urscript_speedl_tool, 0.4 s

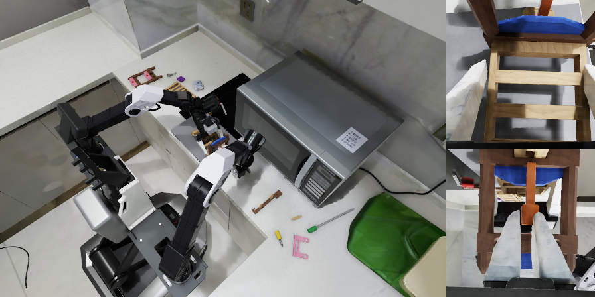R -9 873 536, -44 66 61, -83 -3 -56, 14. L -42 933 586, 42 64 -64, -83 0 -55, 84. Camera 989, 0 85 53, 100 0 0

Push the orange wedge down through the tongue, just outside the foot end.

speedl(in_tool([0.010, -0.001, -0.002, 0.07, -0.06, 0.04]), a=5) # right
rq_move(255) # right
speedl(in_tool([0.000, 0.000, 0.000, 0.00, 0.00, 0.00]), a=5) # left
rq_move(148) # left
